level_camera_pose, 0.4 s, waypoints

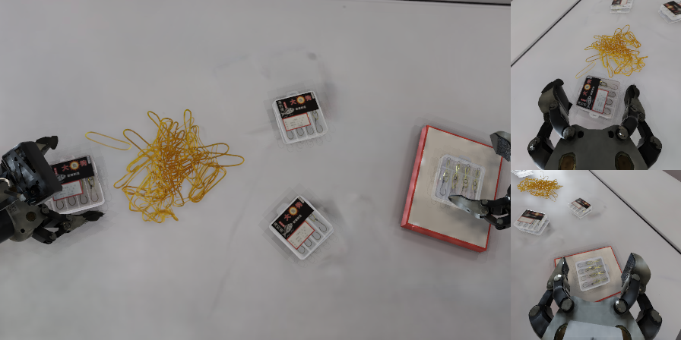R 418 793 239, -71 41 57, 57 -16 81, 101. L -125 843 215, 70 42 58, 57 16 -80, 101. Camera 883, 14 95 27, 99 -14 0
R604698310429541557557484581101 L469711304570542558557516420101

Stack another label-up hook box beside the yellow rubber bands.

R604698310429541557557484581102 L475704306570542558557516420102
